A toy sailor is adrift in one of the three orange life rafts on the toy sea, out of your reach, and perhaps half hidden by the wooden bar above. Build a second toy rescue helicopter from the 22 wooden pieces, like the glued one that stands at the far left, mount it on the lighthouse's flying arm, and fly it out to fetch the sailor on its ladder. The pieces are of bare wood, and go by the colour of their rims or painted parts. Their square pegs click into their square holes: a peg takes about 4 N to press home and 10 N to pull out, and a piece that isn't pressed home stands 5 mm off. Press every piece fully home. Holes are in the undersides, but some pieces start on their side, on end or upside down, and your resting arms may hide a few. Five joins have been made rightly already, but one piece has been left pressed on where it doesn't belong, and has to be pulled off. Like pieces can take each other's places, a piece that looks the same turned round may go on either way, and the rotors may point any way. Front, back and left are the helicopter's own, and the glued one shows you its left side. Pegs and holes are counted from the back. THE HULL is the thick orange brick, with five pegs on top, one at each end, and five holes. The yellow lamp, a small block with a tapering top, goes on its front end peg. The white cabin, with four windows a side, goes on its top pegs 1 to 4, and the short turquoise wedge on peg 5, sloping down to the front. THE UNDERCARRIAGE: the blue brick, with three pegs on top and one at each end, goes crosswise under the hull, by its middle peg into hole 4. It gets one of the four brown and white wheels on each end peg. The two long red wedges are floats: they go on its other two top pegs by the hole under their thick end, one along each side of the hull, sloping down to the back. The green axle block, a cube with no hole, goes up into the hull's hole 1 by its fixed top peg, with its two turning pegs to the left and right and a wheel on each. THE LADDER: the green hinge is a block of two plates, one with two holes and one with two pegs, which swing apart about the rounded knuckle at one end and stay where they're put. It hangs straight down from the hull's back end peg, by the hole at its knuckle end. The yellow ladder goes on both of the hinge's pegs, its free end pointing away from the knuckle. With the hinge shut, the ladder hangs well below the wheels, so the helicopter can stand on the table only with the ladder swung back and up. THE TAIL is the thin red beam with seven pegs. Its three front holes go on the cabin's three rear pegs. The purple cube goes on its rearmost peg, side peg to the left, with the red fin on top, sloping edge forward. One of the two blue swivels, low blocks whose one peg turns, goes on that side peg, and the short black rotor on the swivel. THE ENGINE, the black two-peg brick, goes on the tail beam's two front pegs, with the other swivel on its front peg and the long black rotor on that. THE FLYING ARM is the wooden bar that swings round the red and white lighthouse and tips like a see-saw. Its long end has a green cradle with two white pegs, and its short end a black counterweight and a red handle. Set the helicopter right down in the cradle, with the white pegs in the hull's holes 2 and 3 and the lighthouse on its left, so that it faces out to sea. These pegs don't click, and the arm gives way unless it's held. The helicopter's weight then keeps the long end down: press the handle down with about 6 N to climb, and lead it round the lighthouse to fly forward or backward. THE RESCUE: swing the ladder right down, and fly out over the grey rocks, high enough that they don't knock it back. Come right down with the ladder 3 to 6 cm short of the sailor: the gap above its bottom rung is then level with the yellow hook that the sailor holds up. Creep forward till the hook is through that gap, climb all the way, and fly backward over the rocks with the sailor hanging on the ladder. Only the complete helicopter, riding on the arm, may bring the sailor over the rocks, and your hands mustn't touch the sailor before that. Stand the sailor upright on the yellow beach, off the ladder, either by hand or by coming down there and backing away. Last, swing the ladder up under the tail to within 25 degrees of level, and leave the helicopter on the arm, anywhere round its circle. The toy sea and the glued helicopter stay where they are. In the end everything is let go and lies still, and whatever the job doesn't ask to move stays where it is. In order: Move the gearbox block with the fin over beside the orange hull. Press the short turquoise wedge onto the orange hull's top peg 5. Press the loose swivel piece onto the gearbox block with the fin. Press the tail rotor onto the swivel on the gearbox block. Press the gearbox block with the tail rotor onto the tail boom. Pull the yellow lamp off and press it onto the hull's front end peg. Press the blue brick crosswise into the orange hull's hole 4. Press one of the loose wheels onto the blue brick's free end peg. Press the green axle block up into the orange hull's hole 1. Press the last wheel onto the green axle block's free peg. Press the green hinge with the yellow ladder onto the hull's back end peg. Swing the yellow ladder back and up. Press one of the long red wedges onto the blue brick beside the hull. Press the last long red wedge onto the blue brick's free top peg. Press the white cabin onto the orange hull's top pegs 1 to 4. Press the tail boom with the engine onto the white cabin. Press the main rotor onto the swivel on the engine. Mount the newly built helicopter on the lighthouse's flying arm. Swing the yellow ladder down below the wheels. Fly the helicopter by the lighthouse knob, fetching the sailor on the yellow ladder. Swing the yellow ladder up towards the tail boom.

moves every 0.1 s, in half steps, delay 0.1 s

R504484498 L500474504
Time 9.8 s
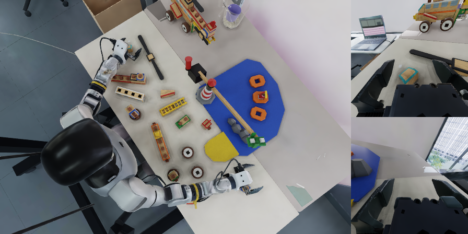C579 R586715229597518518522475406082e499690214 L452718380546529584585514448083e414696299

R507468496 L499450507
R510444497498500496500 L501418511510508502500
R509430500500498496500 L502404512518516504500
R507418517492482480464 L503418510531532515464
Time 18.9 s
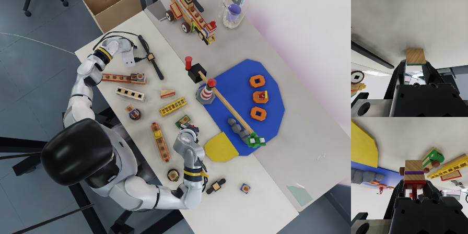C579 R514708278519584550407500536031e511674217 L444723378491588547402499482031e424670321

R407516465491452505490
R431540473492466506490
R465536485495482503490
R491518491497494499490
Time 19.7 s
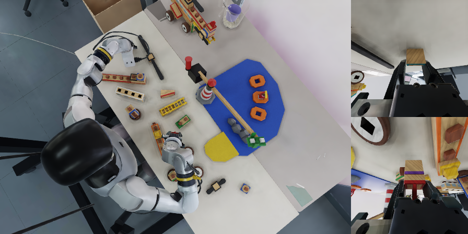C579 R500712273505586550401499512031e510676214 L444723378491588547402499482031e424670321

R501502497
hold
hold
R499518498
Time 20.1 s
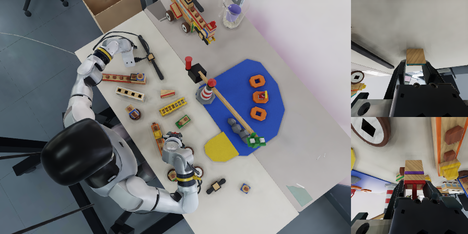C579 R500712273505587550401498513031e509677213 L444723378491588547402499482031e424670321

R499534498
R500534500 L504470503
R505524502 L508442503502502499490
R505516502 L515428494501512497490
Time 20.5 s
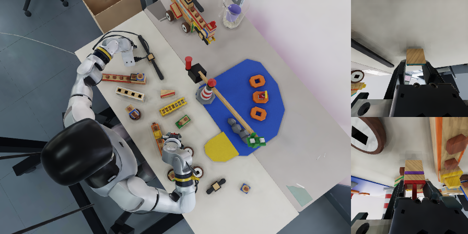C579 R500717273504587549401497513031e507680213 L443719379489587548402498482031e423669322

R503516501e502496495 L525428482502520495490
R502512499e504490495 L529448460500532496490
R499510498 L531458447500538496490
R495504503 L540464429498550496490
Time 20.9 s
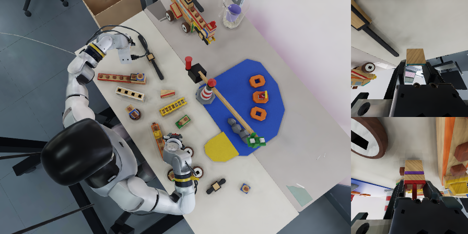C579 R500719273505587549401498514031e507680212 L446710374497587550400498497031e416665321

R496502502 L542460421498556496490
R496500502500498500514 L545456406500564496490
R496500502500498500513 L551456394497570495490
R496500502500498500511 L552454389497576495490
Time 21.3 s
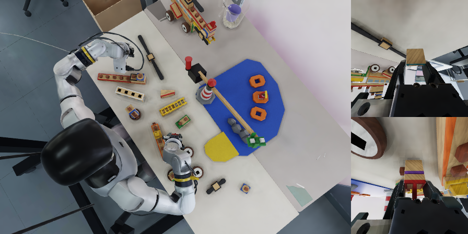C579 R500720273505587549401498513042e507680212 L451704360513587547405497532031e407661319

L553454386497578495490
R499494498 L549460384497578495490
R497488495 L548464380495578496490
R498476488 L545468379496578497490
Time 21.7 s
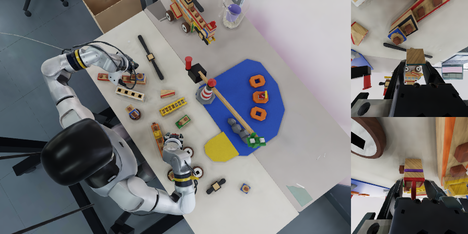C579 R500719272505587549401499512042e507679211 L460698340534588534430500571031e403656318

R495466482 L540472379496576497490
R496452475 L539478380497576499490
R490446472 L535488378496576500490
R495440487508500511500 L531496375496576505490
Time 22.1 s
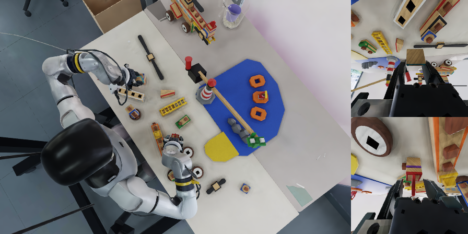C579 R500712268506587549401500513042e509675208 L469692319549586514471501596031e408656320

R500438504517502520500 L528502377496574505490
R515430524529506530500 L525508376497576506490
R525428530536510533500 L524512379497574506490
R540412529543510538500 L525516380499574507490
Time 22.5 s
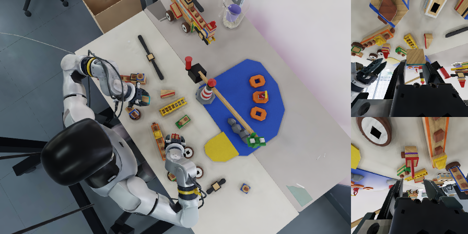C579 R500701271493579561403482513042e509671204 L476691297551585490518501598031e422659323

R551400523550512539500 L528516381499572507490
R560382507555512541500e484490465 L528520386501570506490
R561374491560510541500e483490464 L532520393502566504490
R560366468564508536500 L535522398501564502490
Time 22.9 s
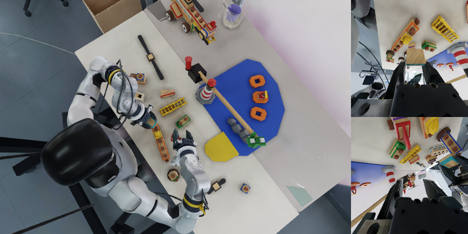C579 R508684273480554582412454508042e506671200 L481693274539586468561502579031e443663319

R558362456568508534500 L536520397501564502490
R554362435567508528500 L537520411503554501490e586518428
R546364424568504525500 L536518422503546501490e565496439
R536370413568502521500e476492467 L535518441504536498490
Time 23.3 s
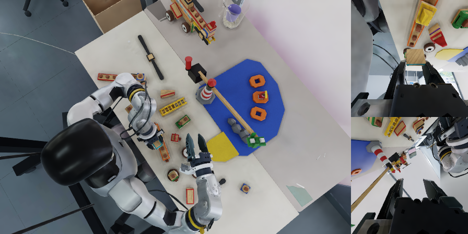C579 R517661264477513596423437490042e503671195 L486696255523587456586503551031e460666307

R530372407569502516500e476490467 L532520445503534496490
R525376401569502511500 L526530464503524496490
R516370397574500504500 L525540478503518494490e507486496
R509380389573498502500 L513544486502512495490e497486508
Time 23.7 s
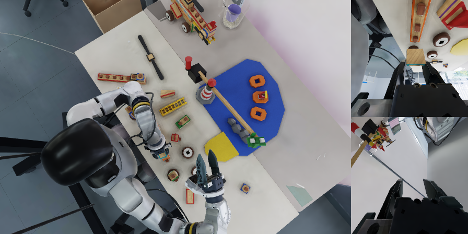C579 R522640248478472593427441465042e500670191 L490701248515588454593502536031e465666302

R505388384572498500500 L505546488501508497490
R500396380573498498500 L499528489
R497400375577496496500 L501512493
R496408369578496493500e499496498 L503498494e501478506
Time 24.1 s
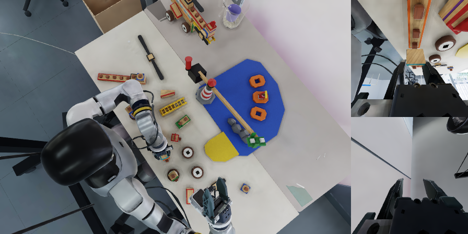C579 R523622229478435573427462443042e499671191 L490707247514588455595501532031e464664303

R497416366579496492500e504492500 L503496494e502472508
R501428364578496493500 L501496493
R503434363579496492500 L497498490494500501490
R513448366578494497500 L502498495
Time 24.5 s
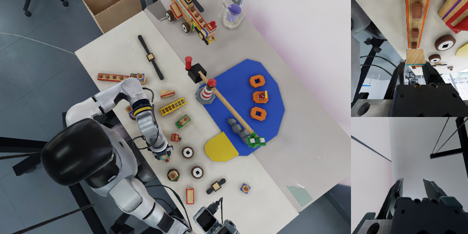C579 R524609206473410534427496432042e501670192 L490708247514588454595501532031e465661304

R520456370578492502500 L504496500e501470506
R536466375573488509500 L504496500e503466505
R549474382571482515500
R568482394566474522500 L496502497
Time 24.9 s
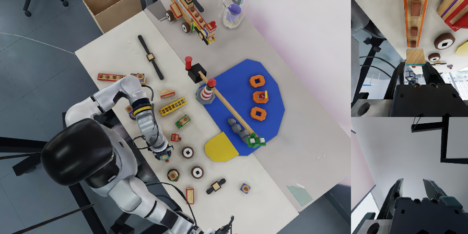C579 R528603182474404486431528433042e505668197 L490707246515587453595501531031e465659304

R579490404563468526500
R595498423554462530500
R602504435552456529500 Le501476502
R573504466529468521500 Le501476502
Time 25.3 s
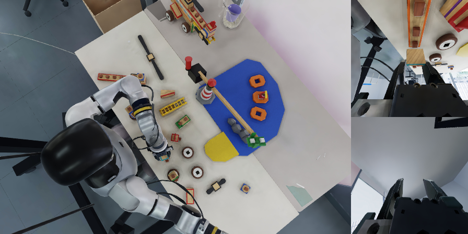C579 R541602167492414450439544434042e509664201 L490707246515587454595501532031e465658304

R536500490508484511500
R511494508494496505500
R504492512495500503500
R502490512494500501500
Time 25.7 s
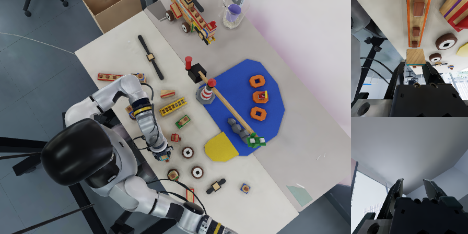C579 R548604163503420440443548433042e511662204 L490707246515587454595501532031e465656304

R500490513493500499500
R498490510493500499500
R498494505
R498496501
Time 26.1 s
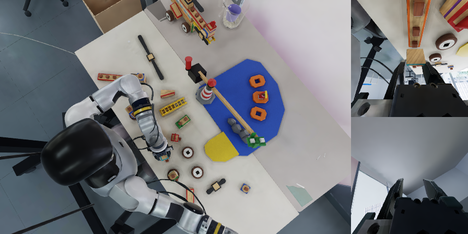C579 R548603164503418442443546432042e511661204 L490707246515587454595501532031e465656304

hold
hold
hold
R540510490518480509500
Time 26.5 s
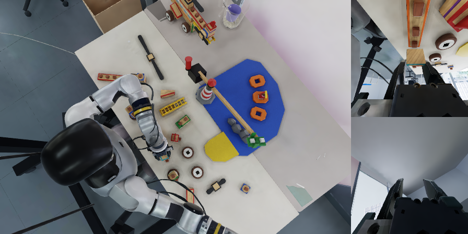C579 R548603164503418443443545432042e511661204 L490707246515587454595501532031e465656304

R580520480534462518500
R611536487544446524500
R625548506542440528500
R630556536537436528500
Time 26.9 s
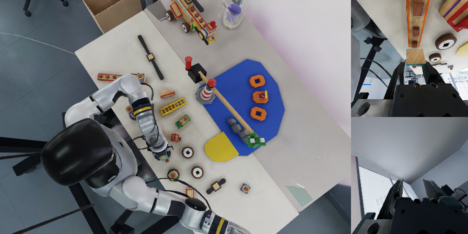C579 R563607163528434430457556429042e513658209 L490707247515587454595501532031e465655304

R625554552536436526500 Le500486500
R620562577531438529500 Le502484499
R605560587528444528500
R595570604523450531500
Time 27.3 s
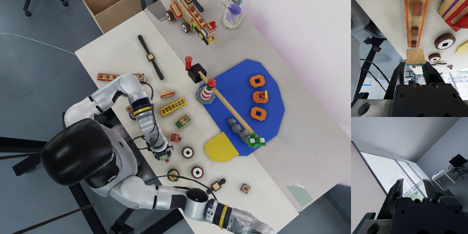C579 R584617174563456436473564428042e515657216 L490707247515587454595500532031e465654304

R582568608519456531500
R566574608512462532500
R554580607511468533500
R539594608504474538500
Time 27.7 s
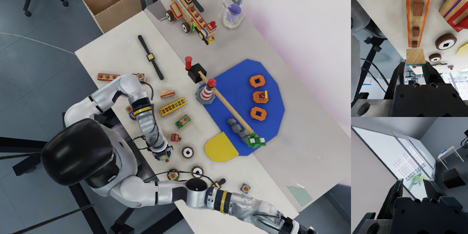C579 R596631193583476450477566429042e516661223 L490707246515587453595501532031e465654304

R529604602501480540500
R509606586495488539500 Le501484497
R500610577494492539500 Le501484497
R485620571490494541500
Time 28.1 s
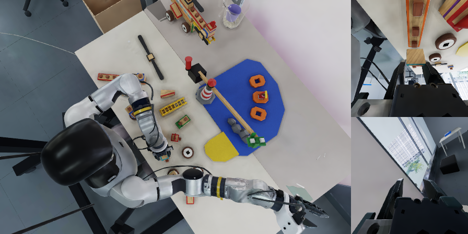C579 R600650207591496458469560426042e514668228 L490707247515587454595500531031e465653304

R473614557489500540500
R462618552486500541500
R453610540485504540500e465556511
R443608534485504540500e459556508
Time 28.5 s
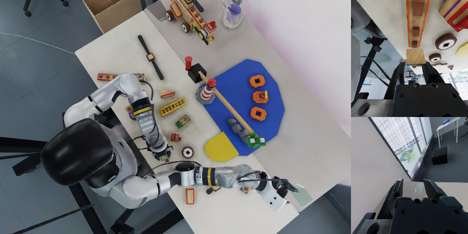C579 R593677217588520457453541422042e508680233 L490707246515587454595501532031e465652304

R436610534486504539500
R428606535488502538500
R424600524486502539500
R427582511486504534500
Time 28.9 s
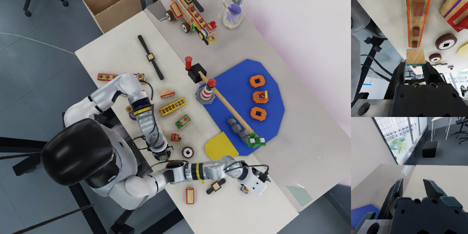C579 R581698221580538453443521420042e500689234 L490707246515587454595501532031e465652304

R429574508486504530500
R439562500486504525500 Le501488497
R448556496489504522500 Le501486497
R471548488490504516500
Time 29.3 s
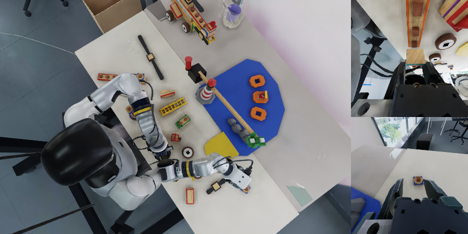C579 R569712221571548449440505420042e493694234 L490707247515587454595500531031e465651304

R489542483493502513500
R499526489497502506500
R499512494
hold
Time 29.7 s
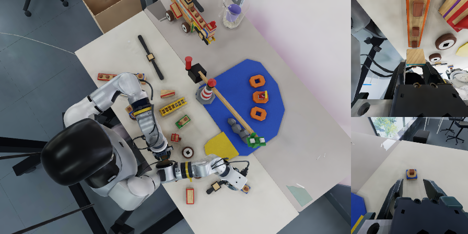C579 R568717219567551446438499422042e492695234 L490707247515587454595501532031e465650304

hold
hold
hold
hold
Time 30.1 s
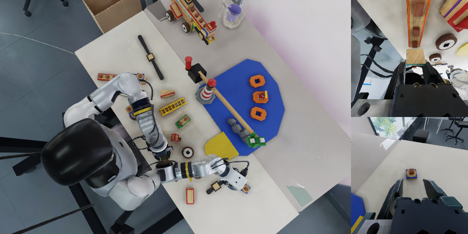C579 R568717219567551446438499422042e492695234 L490707246515587454595501532031e465650304

hold
hold
hold
L503516501496496493490
L504530500492494489490
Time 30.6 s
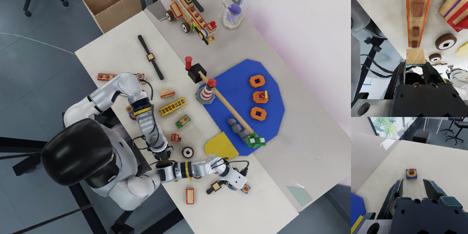C579 R568717219567551446438499422042e492695234 L491708247516587453594500533031e465651304

L502530499494496489490
L501518497498500492490
L499510498
L495508496
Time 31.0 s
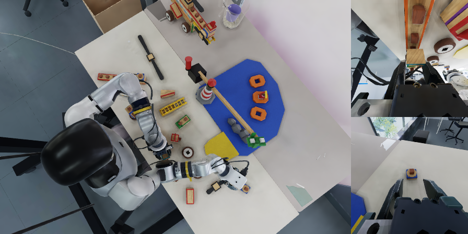C579 R568717219567550446438499422042e492695234 L491712247521585452593497536031e464654305

L495506496e503490496
L497504495e504488495
L495504496
L493506495
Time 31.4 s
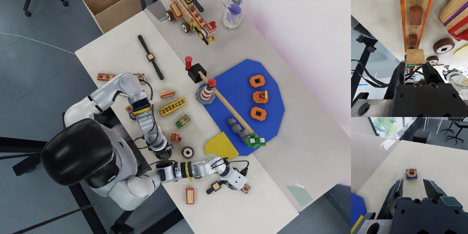C579 R568717219567550446438499422042e492695234 L491712247522585452593496535031e464653305

L494504497
L495506498
L494508501
L490510503e500494500
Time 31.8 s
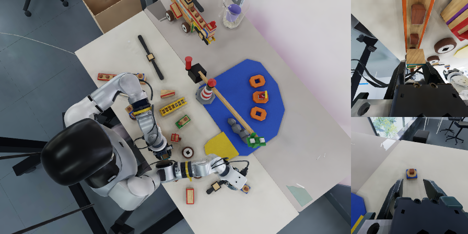C579 R568717219567550446438499422042e492695234 L491712247522584451593496536031e464653305

L488512502e502492499
L490514503
L490514503
L488514504503502505490
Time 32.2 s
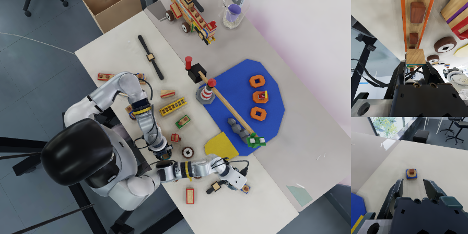C579 R568717219567550446438499422042e492695234 L492712246523583450593495535031e464652305

L488514504503502505490
L488514504505502504490
L488514504505502504490
L488514504505502504490
L488514504505502504490
L488514504505502504490
L488514504503502505490
L488514504503502505490
L488514504503502505490
L488514504505502504490
L488514504505502504490
L490506503505502504490
L493498499505502504490
L489494501503502505490
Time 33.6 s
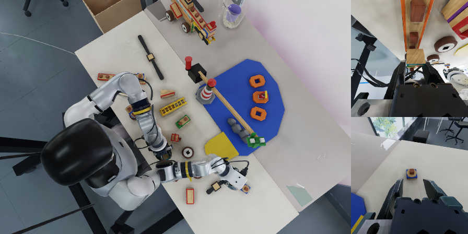C579 R568717219567550446438499422042e492695234 L491712247523584451594495535031e464652305

L489490501
L489492497
L488498495
L491504496
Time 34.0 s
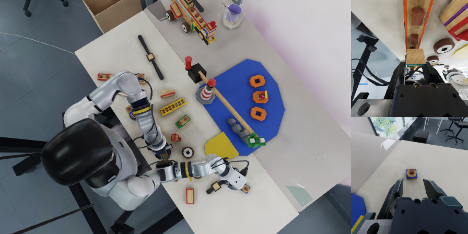C579 R568717219567550446438499422042e492695234 L491711247521585452593496535031e464651305

L494506497
L495506498
L495506498
L495506496
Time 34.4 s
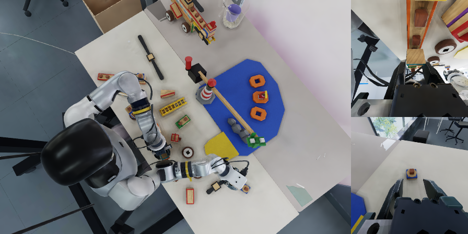C579 R568717219567550446438499422042e492695234 L490712247521585451593497536031e464651305

L496506497e504494495
L496506497e503492494
L496506497
L493506499
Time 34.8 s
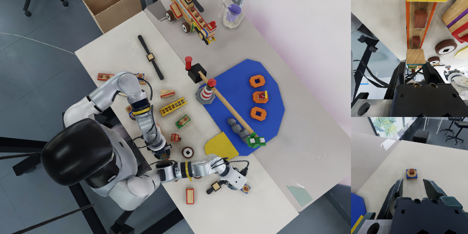C579 R568717219567550446438499422042e492695234 L490712247522584451594496535031e464650305

L488508504
L488510504
L492512502
L491512500
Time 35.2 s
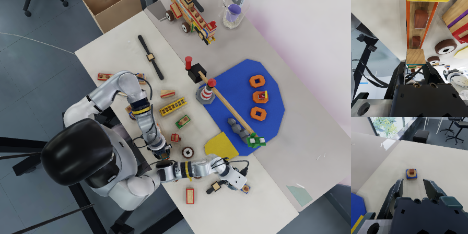C579 R568717219567550446438499422042e492695234 L490712247522584450593496536031e464650305

L491512500
L489512501
L489512501
L488512502
L489512501
L489512501
L488512504
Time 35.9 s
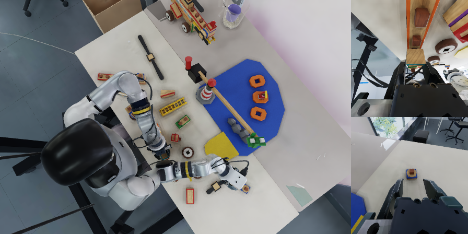C579 R568717219567550446438499422042e492695234 L490713247522584450593496536031e464650305

L492506502
L496502502
hold
hold
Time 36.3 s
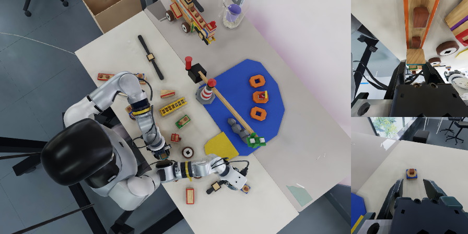C579 R568717219567550446438499422042e492695234 L490714247521584451594497535031e465651305

L501492497
L503484496
L505480493
L508478489
L509484486
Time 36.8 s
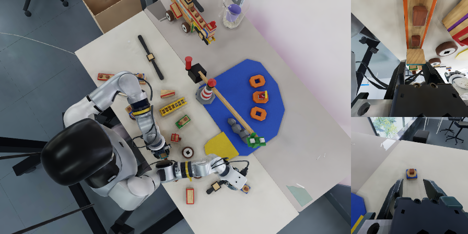C579 R568717219567550446438499422042e492695234 L489713248520586453594497534031e465650304

L509490486
L510494488
L509498491
L510498493
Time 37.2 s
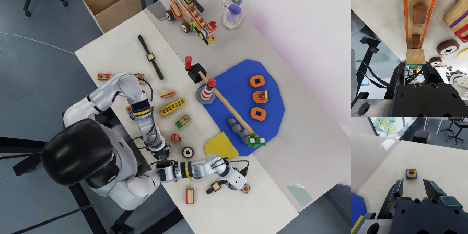C579 R568717219567550446438499422042e492695234 L489713247519586452594497534031e465650304

L508496494
L508496494
L508496494
L508496494
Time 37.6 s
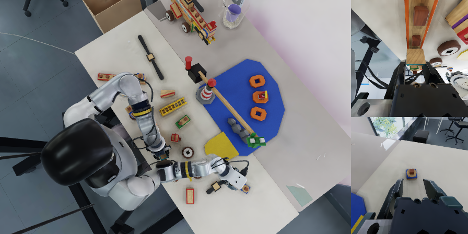C579 R568717219567550446438499422042e492695234 L489713247519586452594498534031e465650304

L511496494
L505498497
L498502501
L498504501
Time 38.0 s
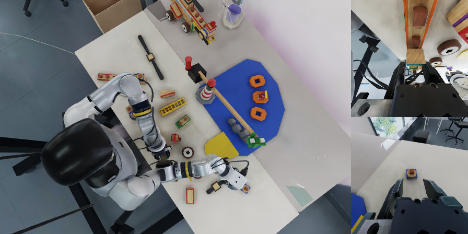C579 R568717219567550446438499422042e492695234 L490714246520585451594498535031e465651304

L500504500
Le503492496
Le503492496
hold
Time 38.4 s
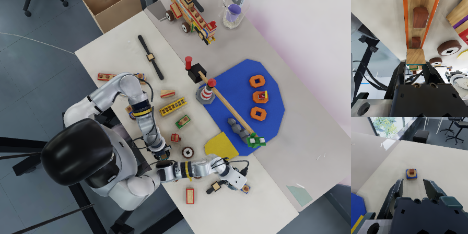C579 R568717219567550446438499422042e492695234 L490714246521585451594497534031e465651304

hold
hold
L500508500
L500516500504498503490
L497522504
